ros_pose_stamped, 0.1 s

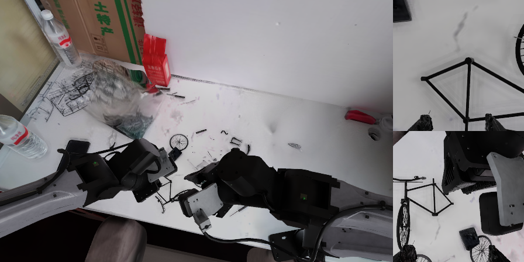R 166 -93 195, 32 65 -68, 80 20 57, 48. L 229 3 75, 17 -38 -91, -93 -36 -2, 35. Camera 40 -53 712, 46 -13 -88, -16 -98 5
right_pose: {position: {x: 0.1658, y: -0.0928, z: 0.1948}, orientation: {x: -0.493, y: -0.774, z: -0.395, w: 0.042}}
right_gripper: {position: 0.0476}
left_pose: {position: {x: 0.2290, y: 0.0027, z: 0.0748}, orientation: {x: 0.806, y: -0.552, z: 0.180, w: 0.113}}
left_gripper: {position: 0.0345}

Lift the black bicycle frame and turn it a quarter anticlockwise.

right_gripper: {position: 0.0472}
left_pose: {position: {x: 0.2270, y: -0.0141, z: 0.0534}, orientation: {x: 0.803, y: -0.563, z: 0.164, w: 0.106}}
left_gripper: {position: 0.0248}
